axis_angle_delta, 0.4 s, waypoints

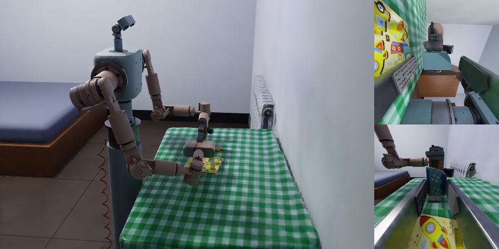R 402 53 119, -1 100 -2, 100 1 0, 31. L 398 76 126, -1 -100 2, 2 2 100, 74. Camera 518 -1776 869, -10 93 -34, 99 10 0

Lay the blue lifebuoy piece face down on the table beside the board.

right position: 0.2 0.0 0.3; rotation: 0.16 -0.98 0.11 0.3; gripper: 2.7
left position: 0.0 0.0 0.0; rotation: 0.99 -0.12 -0.05 0.2; gripper: 4.6
